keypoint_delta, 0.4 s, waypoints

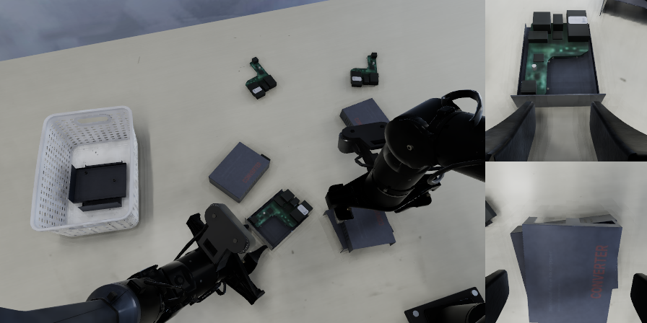R 204 546 201, 1 100 -3, 98 -1 18, 92. L 14 596 161, 61 62 49, 64 -2 -77, 40. Camera 620, 0 88 47, 100 0 0

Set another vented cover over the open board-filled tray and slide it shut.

R501500500493500508502500505 L498502501498499503504499496
